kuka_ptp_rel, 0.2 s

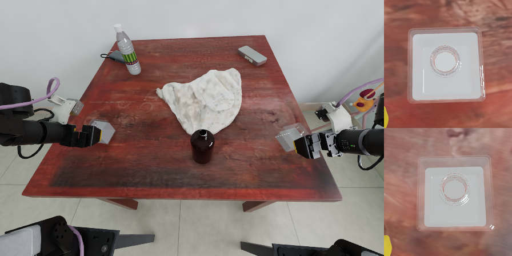R joints -18 76 43 -30 -22 -33, 302 -344 92, 52 22 -82, 36 -93 -2, 94. L joints 20 72 41 -29 16 24, 295 371 98, 55 -9 -83, -14 -99 2, 94. Camera 49 -17 502, 57 7 -82, 7 -100 -4

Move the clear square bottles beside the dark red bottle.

R: PTP_REL {A1 1.57, A2 3.47, A3 -0.90, A4 4.93, A5 0.64, A6 1.37}
L: PTP_REL {A1 -1.34, A2 3.56, A3 -1.09, A4 5.12, A5 -0.88, A6 -1.44}
